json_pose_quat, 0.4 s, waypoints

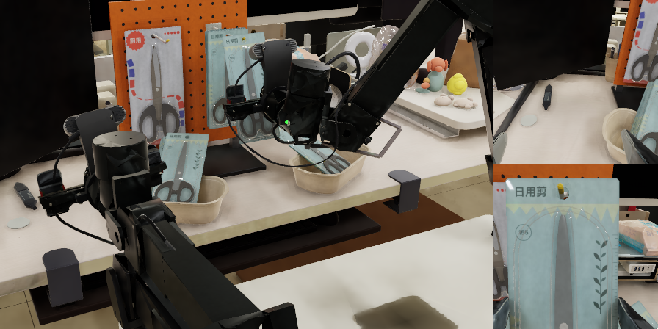R 349 -13 202, 100 -6 4, -7 -100 2, 79. L 246 304 155, 100 -1 -7, 0 -100 9, 89. Camera -582 487 517, 81 -42 -40, -46 -89 0
{"right": {"position": [0.349, -0.013, 0.202], "rotation": [0.029, 0.692, -0.017, 0.721], "gripper": 0.079}, "left": {"position": [0.246, 0.304, 0.155], "rotation": [0.033, 0.732, 0.030, 0.680], "gripper": 0.089}}

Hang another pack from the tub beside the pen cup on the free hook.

{"right": {"position": [0.383, -0.014, 0.197], "rotation": [0.026, 0.673, -0.019, 0.739], "gripper": 0.068}}
